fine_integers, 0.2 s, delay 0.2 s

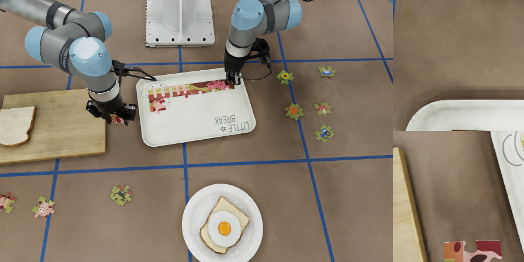R 461 -212 60, 0 0 -100, 15 99 0, 51. L 303 163 17, 0 0 -100, 99 11 0, 0. Camera 852 -40 828, -41 8 -91, 8 100 5
46079,-21231,5992,2427,31309,-1,5095,30270,16326,1726,-20929,-23428,13,0

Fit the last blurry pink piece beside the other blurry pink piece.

47245,-8205,4894,-1424,31373,7,4094,30295,16540,1633,-20902,-23409,-21,0
